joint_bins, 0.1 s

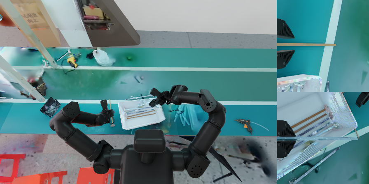R joints -132 -30 150 -109 -103 16 19, 469 -59 169, 12 47 -87, 94 -33 -4, 9. L joints 31 138 -3 -141 151 -21 34, 411 299 111, 43 11 -90, 23 -97 -1, 27. Camera -83 43 1318, 51 1 -86, 1 -100 0

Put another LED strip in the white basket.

130 133 126 132 142 126 144 0 128 128 128 128 128 128 128 66
